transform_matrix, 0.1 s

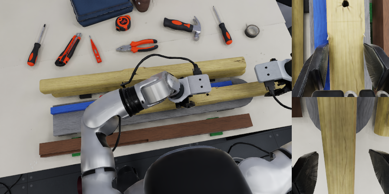R 237 -351 104, 2 18 -98, 100 -4 1, 66. L 241 -119 94, -4 -57 -82, -100 5 2, 43. Camera 86 52 682, 30 -6 -95, -19 -98 0
right matrix: 0.039 0.999 0.020 0.237 0.983 -0.042 0.179 -0.351 0.180 0.012 -0.984 0.104; gripper: 0.066
left matrix: -0.030 -0.999 -0.041 0.241 -0.821 0.048 -0.569 -0.119 0.570 0.017 -0.822 0.094; gripper: 0.043

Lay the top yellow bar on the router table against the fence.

right matrix: 0.037 0.999 -0.007 0.235 0.983 -0.035 0.180 -0.313 0.180 -0.014 -0.984 0.101
left matrix: -0.021 -1.000 -0.022 0.243 -0.824 0.030 -0.565 -0.084 0.566 0.006 -0.825 0.094; gripper: 0.000
